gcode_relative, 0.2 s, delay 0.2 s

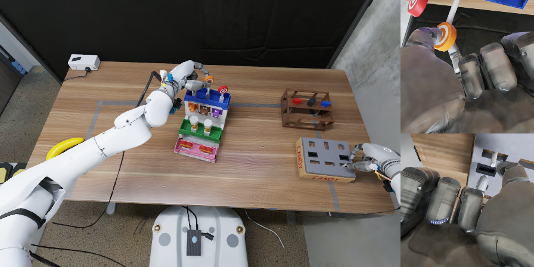R 436 -553 109, 2 -1 -100, -82 58 -2, 20, tips -60 -149 228, -58 -176 228, -28 -145 132, -7 -147 129, 13 -153 122. L 680 -30 263, 19 -68 -71, 97 26 1, 9, tips -62 158 214, -63 176 216, -33 152 123, -12 153 120, 8 159 113. Camera 157 1 848, 46 0 -89, 1 -100 0

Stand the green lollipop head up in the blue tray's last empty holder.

T1 G91 G1 X-0.3 Y-0.3 Z-6.7 A0.0 B0.0 C0.0 S22.0
T2 G91 G1 X-0.3 Y0.2 Z-3.8 A0.0 B0.0 C0.0 S0.0
